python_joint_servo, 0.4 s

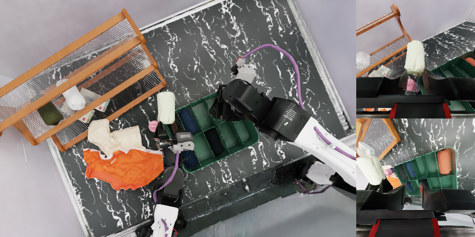R joints 33 105 105 -62 3 56, 352 -52 206, 43 21 -88, -31 -88 -37, 38. L joints -35 82 36 43 -16 17, 388 111 196, 95 -31 -5, -31 -90 -30, 38. Camera 349 85 898, 3 -1 -100, -38 -92 0
right.servo_j([0.585, 1.837, 1.840, -1.077, 0.050, 0.971])
right.gripper.move(0.038)
left.servo_j([-0.606, 1.431, 0.635, 0.745, -0.281, 0.289])
left.gripper.move(0.038)

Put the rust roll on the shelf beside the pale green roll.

right.servo_j([0.540, 1.830, 1.764, -1.072, 0.043, 0.790])
right.gripper.move(0.037)
left.servo_j([-0.481, 1.393, 0.671, 0.655, -0.381, 0.126])
left.gripper.move(0.036)
